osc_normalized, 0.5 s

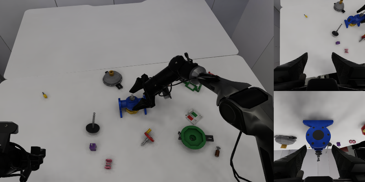R 440 6 68, -4 71 -71, -100 -4 1, 75. L 221 318 173, 49 -6 -87, -11 -99 0, 72. Camera 14 44 688, 60 -6 -80, -10 -99 0

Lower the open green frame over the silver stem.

[0.001, 0.006, -0.010, 0.000, 0.000, 0.000, -0.53, 0.000, 0.000, 0.000, 0.000, 0.000, 0.000, -0.46]
